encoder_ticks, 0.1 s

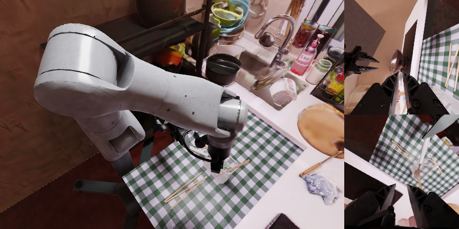R joints -81 79 52 -127 21 -38 32, 217 -416 370, 7 -14 -99, 83 55 -1, 25. L joints 51 -76 -20 -104 30 -21 -31, 214 -283 292, -22 -95 -20, -16 24 -96, 8. Camera -65 -520 966, 39 48 -79, 78 -63 0
1131,2944,2642,602,2289,1620,2415,25,2630,1181,1825,864,2387,1806,1700,8

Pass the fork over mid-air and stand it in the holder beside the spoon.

1199,2960,2603,596,2231,1621,2404,26,2630,1181,1825,864,2387,1806,1700,0
